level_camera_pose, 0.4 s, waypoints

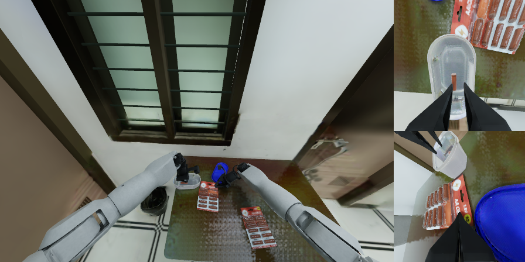R 134 791 430, -80 55 -22, 22 62 75, 0. L -66 742 441, 21 98 0, 5 -2 -100, 22. Base. Camera 804, 0 61 79, 100 -1 0
R533698358420555478522562575000 L484685360521598500505498400022 B500500500

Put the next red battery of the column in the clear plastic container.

R535704354423559477526562574000 L494675358527596501501501400022
